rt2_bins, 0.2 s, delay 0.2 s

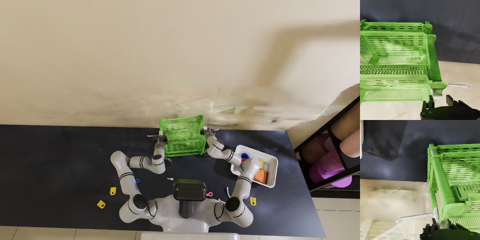R 522 -128 308, 72 8 -68, -10 99 0, 23. L 453 167 324, 79 9 -61, -12 99 -2, 34. Camera -126 14 1422, 54 2 -84, 3 -100 -1

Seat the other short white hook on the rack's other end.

0 128 128 125 128 128 128 255 128 128 128 128 128 128 116
